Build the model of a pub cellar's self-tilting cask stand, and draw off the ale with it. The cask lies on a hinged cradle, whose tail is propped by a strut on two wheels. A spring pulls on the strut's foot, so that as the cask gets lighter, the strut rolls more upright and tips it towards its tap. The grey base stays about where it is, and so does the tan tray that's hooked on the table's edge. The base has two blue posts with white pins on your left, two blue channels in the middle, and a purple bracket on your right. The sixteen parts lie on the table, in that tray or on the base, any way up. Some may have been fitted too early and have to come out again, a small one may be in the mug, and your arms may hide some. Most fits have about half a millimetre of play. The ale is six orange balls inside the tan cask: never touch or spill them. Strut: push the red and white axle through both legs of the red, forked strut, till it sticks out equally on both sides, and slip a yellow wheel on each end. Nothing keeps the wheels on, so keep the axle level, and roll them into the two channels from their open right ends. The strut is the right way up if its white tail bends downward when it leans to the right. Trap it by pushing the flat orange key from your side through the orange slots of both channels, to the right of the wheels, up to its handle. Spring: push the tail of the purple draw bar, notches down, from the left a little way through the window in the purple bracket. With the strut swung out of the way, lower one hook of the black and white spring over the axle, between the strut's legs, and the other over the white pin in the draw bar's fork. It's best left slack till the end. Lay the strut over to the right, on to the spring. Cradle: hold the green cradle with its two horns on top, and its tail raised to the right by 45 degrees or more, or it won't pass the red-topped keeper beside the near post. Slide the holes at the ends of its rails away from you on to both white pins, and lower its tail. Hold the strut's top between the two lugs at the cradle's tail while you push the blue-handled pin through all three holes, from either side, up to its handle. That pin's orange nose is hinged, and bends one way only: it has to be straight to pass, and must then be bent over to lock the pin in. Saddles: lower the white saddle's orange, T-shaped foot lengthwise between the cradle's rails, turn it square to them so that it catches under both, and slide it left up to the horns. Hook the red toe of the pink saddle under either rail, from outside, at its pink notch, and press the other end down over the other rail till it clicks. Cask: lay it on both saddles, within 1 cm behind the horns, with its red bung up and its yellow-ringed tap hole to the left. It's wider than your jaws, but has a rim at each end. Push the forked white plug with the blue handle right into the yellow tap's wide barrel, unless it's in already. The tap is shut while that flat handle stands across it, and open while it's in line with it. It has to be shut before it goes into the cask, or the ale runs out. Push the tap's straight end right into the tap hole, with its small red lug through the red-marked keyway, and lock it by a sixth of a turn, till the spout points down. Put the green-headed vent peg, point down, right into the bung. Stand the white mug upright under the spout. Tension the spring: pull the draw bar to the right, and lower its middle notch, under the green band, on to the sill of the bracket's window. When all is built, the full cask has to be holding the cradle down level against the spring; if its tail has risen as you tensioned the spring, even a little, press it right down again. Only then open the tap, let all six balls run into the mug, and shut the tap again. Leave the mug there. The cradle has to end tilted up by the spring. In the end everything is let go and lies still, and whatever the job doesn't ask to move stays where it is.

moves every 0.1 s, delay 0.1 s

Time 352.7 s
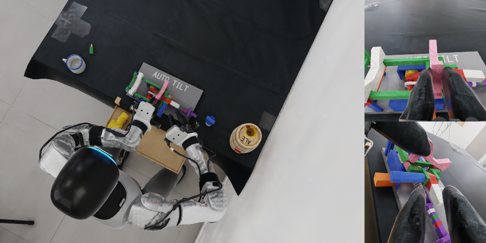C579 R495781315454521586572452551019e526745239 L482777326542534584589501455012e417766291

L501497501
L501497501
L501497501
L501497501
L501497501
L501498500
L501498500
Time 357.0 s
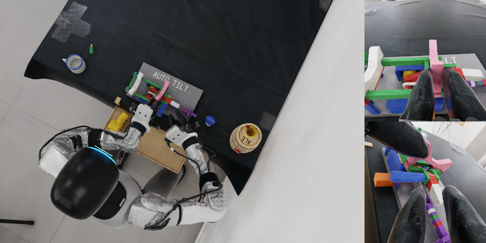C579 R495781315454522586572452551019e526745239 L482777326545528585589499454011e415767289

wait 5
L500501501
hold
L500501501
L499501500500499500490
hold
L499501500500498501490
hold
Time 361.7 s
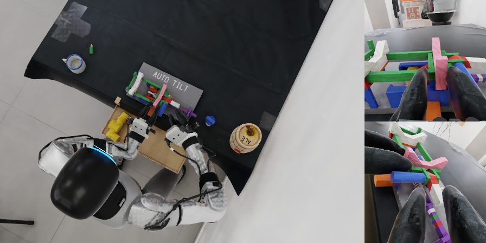C579 R495781315454522586572452551019e526745239 L480783323544501590590502456021e415769283

L502497499
L502497499
L502498499
L502498499
hold
hold
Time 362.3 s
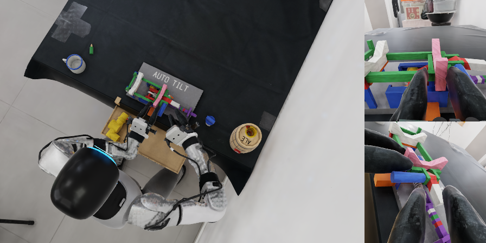C579 R495781315454522586572452551019e527743238 L480782323544500590590501456021e415769283

hold
R508486496497503501506 L501491500
R516473492494507503507 L501482500
R524464488490511505500 L500476500
R524464488489512507500 L499476500
R526468487488513508500 L499484501
R526471486489513509500 L499493501
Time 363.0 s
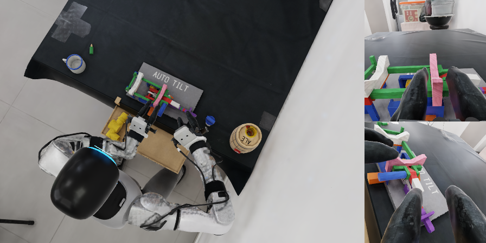C579 R506769309466532588580461545025e529731231 L481774322546499589589500454021e413768285

R518480490492509507500 L498499502
R519481490492509506500 L498500502
R523481489490511506500 L498500502
R521485491492509504500 L498501502
R521487490492510506500
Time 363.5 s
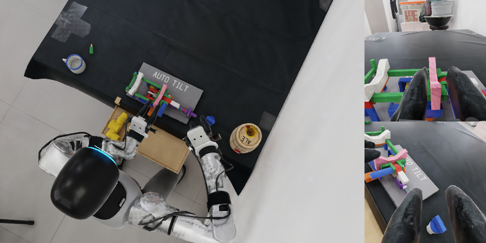C579 R516760304477542588589473536025e527719223 L481773322546500589589500454021e413768285

R525486488490511506500
R535483484488515506500
R533486483487515507500
R534490482487515508500
R537491482487516507500
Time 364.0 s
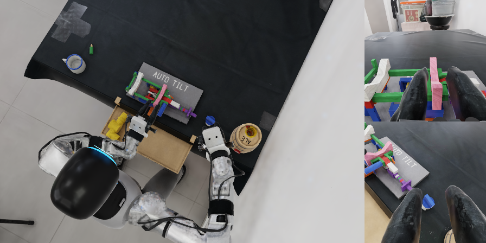C579 R527755298487555582596486524025e524712219 L480774322545500589589500455021e413768285

R536494483488515507500
R532496485490513506500
R527497487492511504500
R522499490494509503500
R518501493495508502500
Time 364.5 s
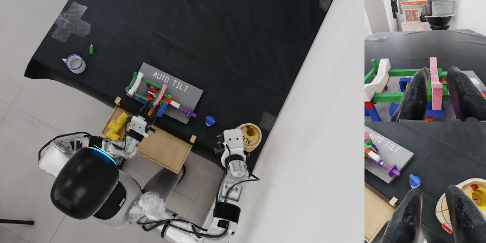C579 R539755292496567574599496509025e523711218 L480774322545500589589500455021e413768285

R515502495496506502500
R512501496498505502500
R511500497499505501500
R510500497499504500500
R509501497498504501500
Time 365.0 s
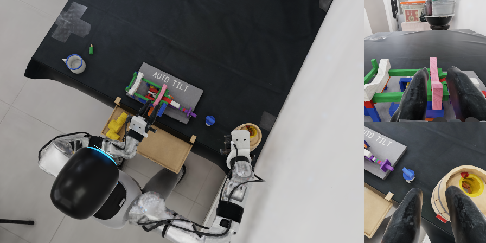C579 R542756290498571571600499504025e524711218 L480774322545500589589500455021e413768285

R509500497498504501500
R510500497499504501500
R508498498
R506498500
R505498500
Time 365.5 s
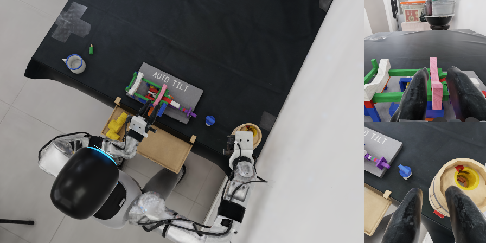C579 R544757289499572569600500501025e524712219 L480774322545500589589500455021e413768285

R505498500
R504498499
R504498500
R503498500
R503498500
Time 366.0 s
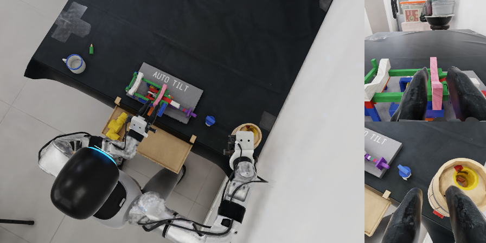C579 R545757289500572569600500500025e524712219 L480774322545500589589500455021e413768285

hold
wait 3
R501506503499500500500
R502510506499501500500
R502512508
R503511506499502500500
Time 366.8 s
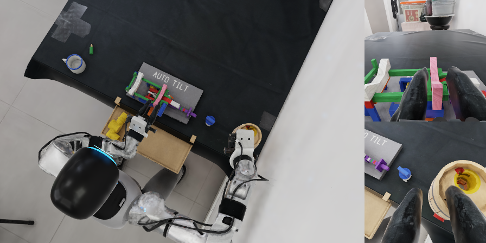C579 R545759291499572570600501499025e525713220 L480774322545500589589500455021e413768285

R502510505
R502507503
R501506502
R501506503499500500500
R501507504
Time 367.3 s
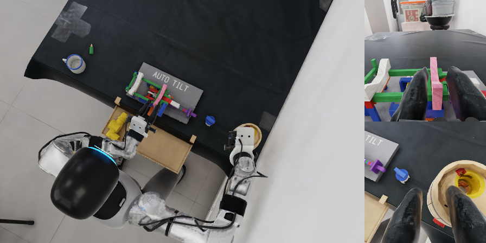C579 R546762293500572569600502498025e526715222 L480774322545500589589500455021e413768285

R501507504499501500500
R502505502
R500504501499501500475
R500503500499500501475
R499502500499500501487
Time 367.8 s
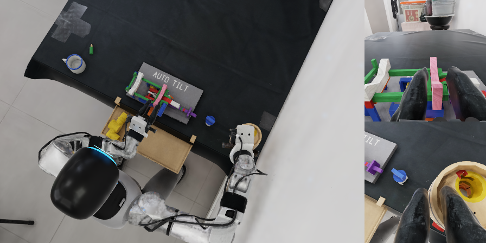C579 R546763294501572569600501497007e527716224 L480774322545500589589500455021e413768285

R499503499499500501494
R498503499499500500494
R498502500499499500494
R498502499
R499502499
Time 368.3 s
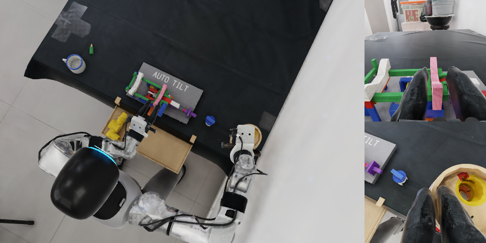C579 R546763294501572569600501497007e527716224 L480774322545500589589500455021e413768285

R499502499
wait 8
R500496499
R500491499
R501482499
R502472501
R502474503
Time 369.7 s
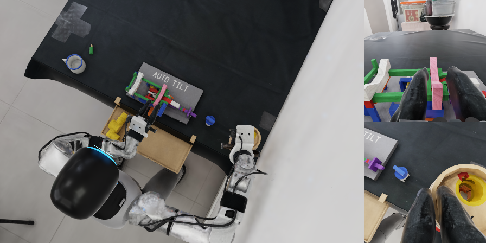C579 R545762293499576565600504498007e527716224 L480774322545500589589500455021e413768285

R504479505505501498494
R505486504504501498494
R504487505505500498494
R504488506505500498494
R503487507505500498494
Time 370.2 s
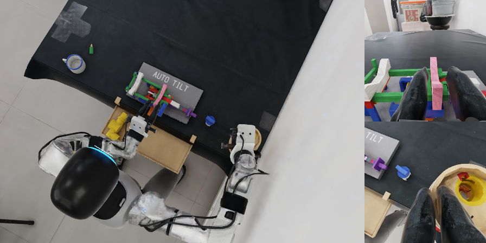C579 R545759293499576566600503497007e527715224 L480774322545500589589500455021e413768285

R503490505504500498494
R501493503
R501497501
hold
hold
